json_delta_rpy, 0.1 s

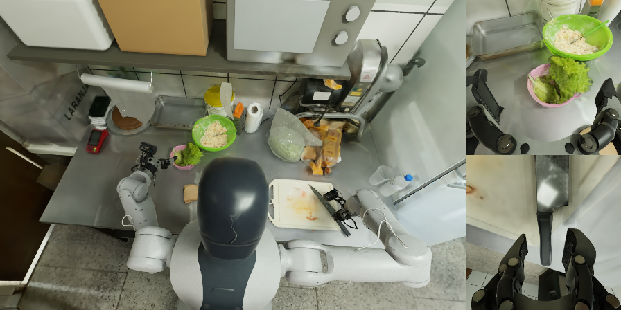R 262 -553 48, 0 0 -100, 52 -86 0, 48. L 457 344 255, 93 -27 -26, -28 -96 -2, 121. Camera -81 -15 1167, 51 3 -86, 7 -100 1

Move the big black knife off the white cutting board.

{"right": {"position": {"x": -0.8, "y": -0.4, "z": -7.3}}}
